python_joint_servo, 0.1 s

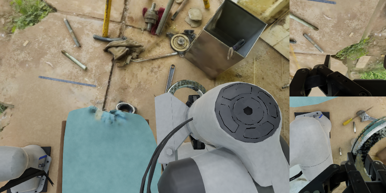R joints 10 -74 15 -134 5 63 105, 99 -269 493, 10 -16 -98, 100 2 10, 23. L joints 1 -63 7 -161 4 126 5, 348 411 388, 48 0 -88, 2 100 1, 88. Camera 27 -78 1029, 27 -11 -96, -3 -99 11
right.servo_j([0.179, -1.290, 0.259, -2.339, 0.080, 1.100, 1.834])
right.gripper.move(0.023)
left.servo_j([0.025, -1.106, 0.127, -2.810, 0.064, 2.205, 0.090])
left.gripper.move(0.088)

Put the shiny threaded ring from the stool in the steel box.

right.servo_j([0.144, -1.212, 0.227, -2.345, 0.016, 1.179, 1.783])
right.gripper.move(0.000)
